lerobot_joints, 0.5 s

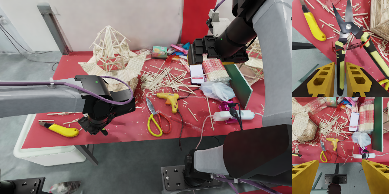R joints -13 77 97 -84 -5 -11, 269 -357 305, 45 -1 -89, -2 -100 1, 93. L joints -67 113 89 -74 -22 -111, 189 24 94, 30 27 -91, 68 -73 0, 20. Camera -83 -118 589, 61 -8 -79, -9 -100 4
{"right_j1.pos": -13.2, "right_j2.pos": 76.9, "right_j3.pos": 97.3, "right_j4.pos": -84.3, "right_j5.pos": -5.1, "right_j6.pos": -11.0, "right_grip.pos": 100, "left_j1.pos": -66.9, "left_j2.pos": 112.7, "left_j3.pos": 88.5, "left_j4.pos": -74.3, "left_j5.pos": -22.4, "left_j6.pos": -111.5, "left_grip.pos": 21}

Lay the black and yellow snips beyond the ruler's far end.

{"right_j1.pos": -13.2, "right_j2.pos": 76.9, "right_j3.pos": 97.3, "right_j4.pos": -84.3, "right_j5.pos": -5.1, "right_j6.pos": -11.0, "right_grip.pos": 100, "left_j1.pos": -56.3, "left_j2.pos": 99.3, "left_j3.pos": 69.4, "left_j4.pos": -63.2, "left_j5.pos": -23.8, "left_j6.pos": -97.4, "left_grip.pos": 0}
